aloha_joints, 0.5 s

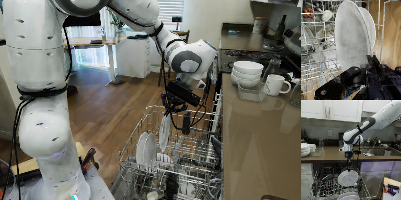R joints -13 6 9 -127 18 116 -49, 465 36 25, -25 31 -92, -54 74 40, 5. Camera -30 -507 493, 52 71 -48, 81 -59 1
[-0.223, 0.108, 0.162, -2.221, 0.311, 2.024, -0.858, 0.05]

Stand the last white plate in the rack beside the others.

[-0.199, 0.171, 0.196, -2.342, 0.347, 2.240, -0.851, 0.00]
